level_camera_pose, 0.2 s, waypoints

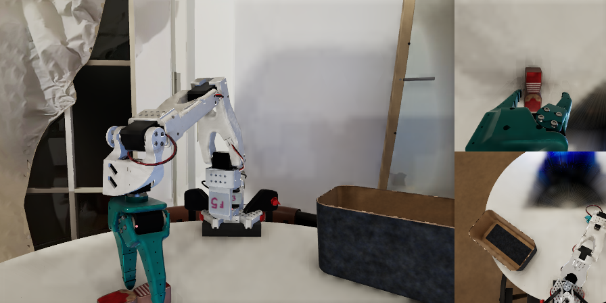R -96 181 321, -4 100 -8, 64 -4 -77, 58. Camera 208, 0 12 99, 100 -1 0
R476545330496600492564496423058

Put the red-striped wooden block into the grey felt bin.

R475547330496600491564496423057
